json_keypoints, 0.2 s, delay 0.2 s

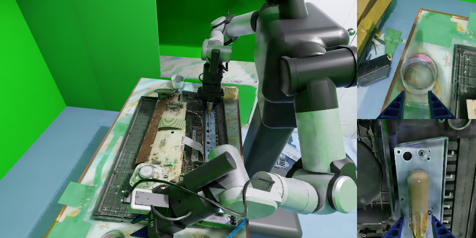R 223 -95 45, 0 0 -100, -100 -6 0, 31. L 390 543 168, 76 21 -62, 26 -97 0, 27. Camera 253 709 702, 11 -73 -68, -99 -16 0
{"right": {"points": [222.6, -94.8, 165.0, 248.0, -93.9, 45.0, 197.0, -96.8, 45.1]}, "left": {"points": [298.4, 518.9, 242.4, 395.7, 520.8, 168.4, 383.5, 566.2, 168.5]}}

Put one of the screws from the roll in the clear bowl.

{"right": {"points": [222.6, -96.6, 194.4, 248.7, -96.3, 74.4, 196.5, -99.3, 74.5]}, "left": {"points": [298.4, 518.9, 242.3, 395.9, 520.2, 168.4, 383.4, 566.7, 168.4]}}
